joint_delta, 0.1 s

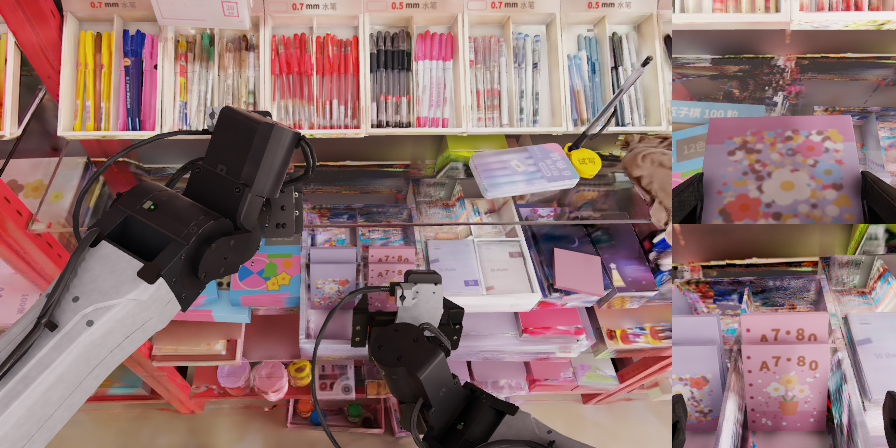R joints 45 67 19 19 41 22, 289 -93 124, 93 1 -37, 1 -100 -2, 97. L joints -31 79 79 -46 -25 -22, 356 98 278, 75 3 -66, 3 -100 -2, 74. Camera 5 8 712, 57 -2 -82, -2 -100 1

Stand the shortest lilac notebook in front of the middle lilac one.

R500391486518415451501 L492504590408533474494
